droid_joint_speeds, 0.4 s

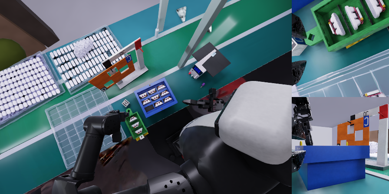R joints 49 -27 1 -108 -84 28 46, 187 -107 113, 66 75 0, 0 0 -100, 20. L joints -61 75 -76 -114 -79 -63 -26, 348 310 95, 15 -9 -98, 49 87 -1, 41. Camera 227 192 927, 16 -10 -98, -53 -85 0

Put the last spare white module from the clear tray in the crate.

[0.00, 0.00, 0.00, 0.00, 0.00, 0.00, 0.00, 0.78, 0.11, 0.37, -0.24, 0.39, 0.47, 0.25, -0.47, 0.55]
